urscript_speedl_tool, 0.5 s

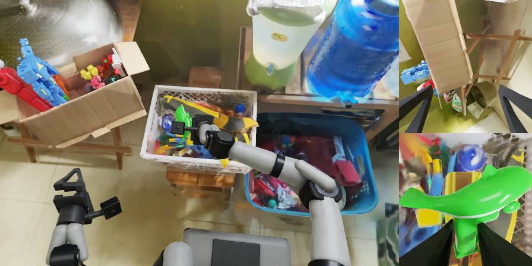R -75 920 430, -38 83 42, 10 -41 91, 32. L -357 703 179, -18 47 87, -6 87 -48, 89. Camera 1388, -6 91 41, 100 6 0

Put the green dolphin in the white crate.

speedl(in_tool([-0.003, -0.003, 0.007, -0.01, -0.01, 0.01]), a=5) # right
rq_move(125) # right
speedl(in_tool([0.000, 0.000, 0.000, 0.00, 0.00, 0.00]), a=5) # left
rq_move(3) # left
